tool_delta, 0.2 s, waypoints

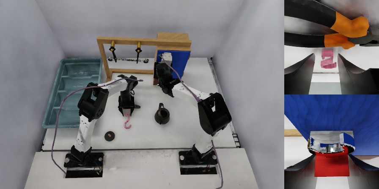R 127 758 643, 4 35 94, 100 0 -4, 46. L -85 926 436, 0 98 -19, 100 1 5, 45. Camera 942, 1 85 53, 100 -1 0

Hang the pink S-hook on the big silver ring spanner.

R500500500500500500455 L500501502499501500501
